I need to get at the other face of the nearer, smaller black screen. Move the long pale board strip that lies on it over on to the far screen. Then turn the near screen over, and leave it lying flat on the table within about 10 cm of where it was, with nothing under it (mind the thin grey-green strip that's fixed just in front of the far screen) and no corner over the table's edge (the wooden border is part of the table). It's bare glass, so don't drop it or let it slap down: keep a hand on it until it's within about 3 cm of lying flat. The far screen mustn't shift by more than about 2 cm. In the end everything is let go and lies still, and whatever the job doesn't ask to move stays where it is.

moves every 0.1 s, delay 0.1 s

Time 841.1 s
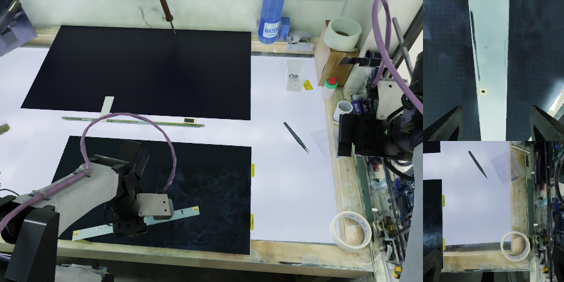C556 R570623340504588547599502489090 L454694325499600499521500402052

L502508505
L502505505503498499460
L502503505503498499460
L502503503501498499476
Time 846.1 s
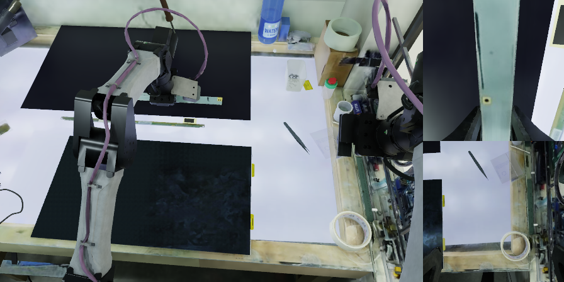C556 R570623340504588547599502489090 L469685419502594533494534406022

L496509512
L496509509
L497510508
L497508509
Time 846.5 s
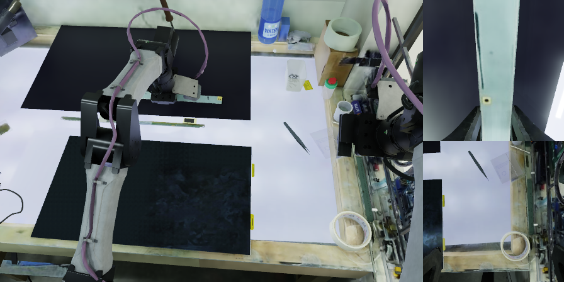C556 R570623340504588547599502489090 L469688420502595532493532405022

L497507509
L497507509503499499490
L497507510504499499490
L497509509503499499490
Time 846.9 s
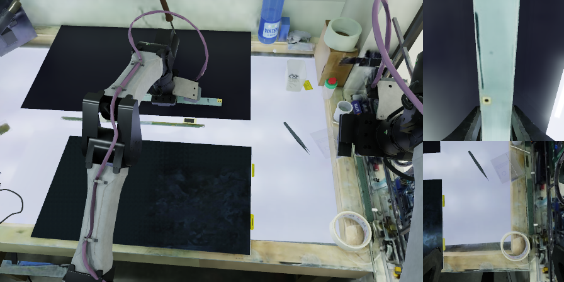C556 R570623340504588547599502489090 L469690420502595532493532405022

L497508508
L497505509503499499527
L497505508503500500527
L497505506502500500519
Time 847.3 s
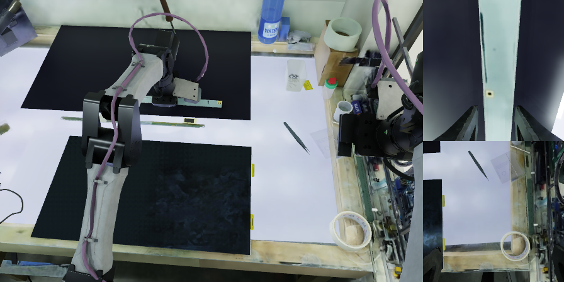C556 R570623340504588547599502489090 L469691421502595532493533406047

L497505506
L497503506
L497503507
L497503506
L497503506
L497503506
L497503506
L497503506
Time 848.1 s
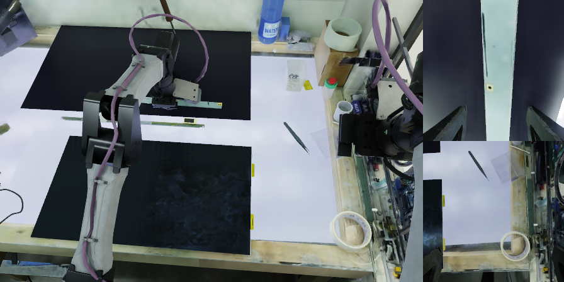C556 R570623340504588547599502489090 L469692421502595533493533406047

L497503505
L497503505
L497504504
L497504504
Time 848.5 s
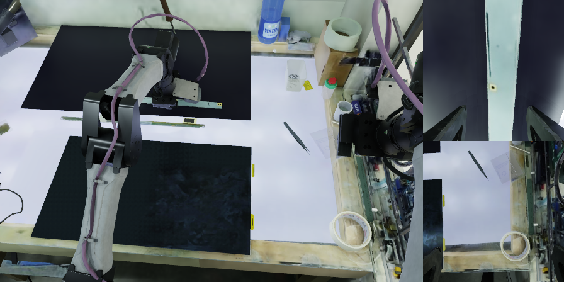C556 R570623340504588547599502489090 L469692422502594533493533406047

L498504504
L498504503
L498503503
L498502503
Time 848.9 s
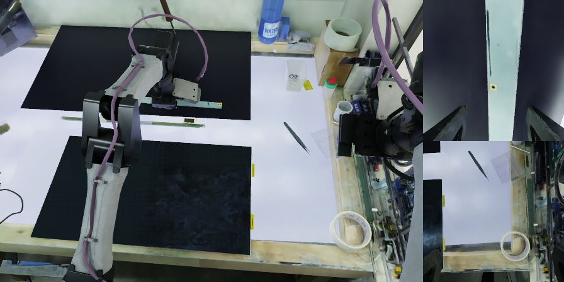C556 R570623340504588547599502489090 L469692422502594533493533406047

L498502503
L499502503
L499502503
L499503503
L499502503
L499502503
L499503503
R492509509499495497500 L498489500500496499514
R485518518499491493500 L497475497499493499514
R481524524498488491500 L497465496499492499507
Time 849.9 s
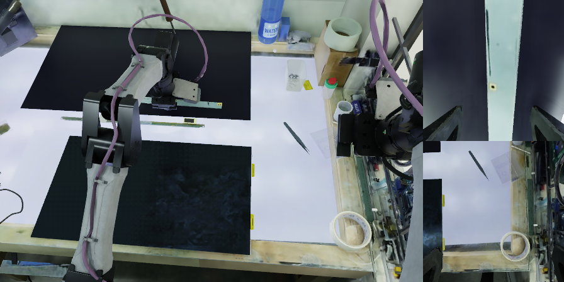C556 R567625341503588547600500494090 L468691421502595532494532405061

R480527527499488489494 L496468491497488499500
R481526529501488488494 L495479482493486498500
R480524528502488488500 L494489475490485498500
R478523527503488488500 L495490475491483498505
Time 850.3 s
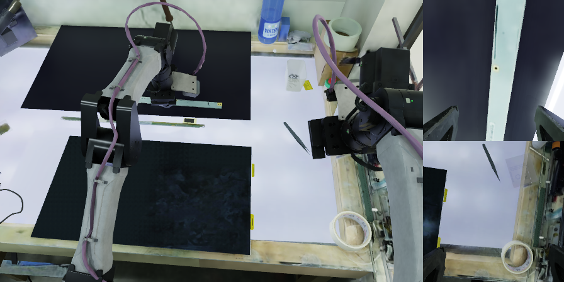C556 R558634348504590544599491510084 L467686418499596527504527404061

R476523525504488488500 L495488478492482498505
R473524523504488488500 L495487479494482498500
R472524521504488488494 L496485480495481498500
R471524519505488487494 L496484481495481498500
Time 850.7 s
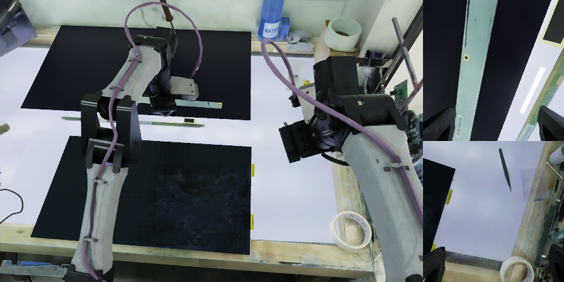C556 R548642354507589545595481524081 L466688412497598517519518403065

R470524517505489488500 L496481481496481498500
R469523514506489488500 L496479483497481498500
R468522512507489488500 L495478483497480499500
R468523510507488488500 L495478483497480499500
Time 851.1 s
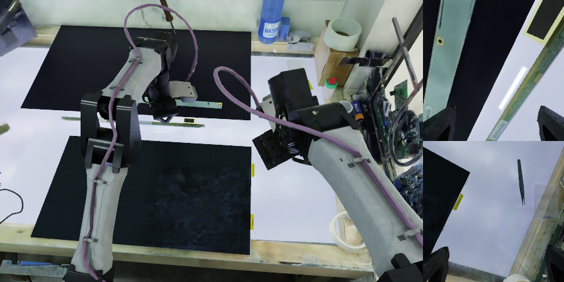C556 R537651356509587548588470538078 L465689406495599510535511407065

R467523507508488489494 L495478483497480499505
R467522505508489489494 L495477483498480499505
R466521502509489489500 L494477483498479500500
R466520499509489490500 L495478483498479500500
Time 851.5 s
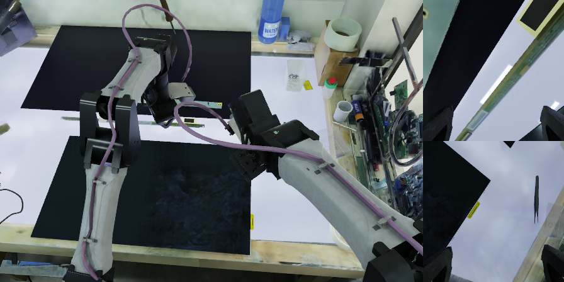C556 R524659356510584554577459549073 L464689402494600503551506414069

R468521496510489490500 L495478484498479500500
R469520495510489490500 L495479484498479501500
R469519492510489491494 L495479484499479501500
R469518490511489491494 L494479484499479501500
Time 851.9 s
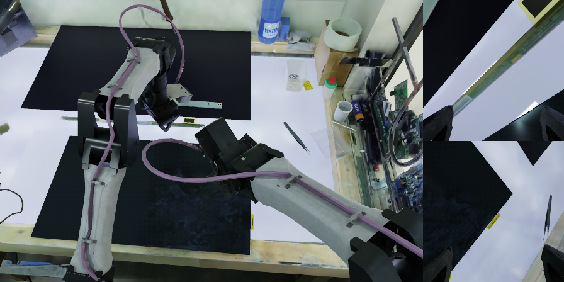C556 R512666352509579560564449557070 L463688398492600498566503425069

R471517489511489492500 L494478485499480501500
R472517485512489492500 L494477487500479501505
R473517483512489492500 L495478487500479502505
R475515482512490493500 L495479486500479502500
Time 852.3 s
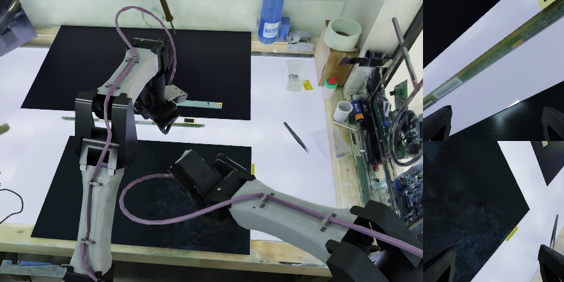C556 R502673345506574567550440562067 L461688394492599494578503438074

R477514480513489494493 L496479487500479502500
R479513478514489494493 L495479487501478502500
R482511478513490494500 L495479488501479501500
R483510476514490495500 L494479486501479501500
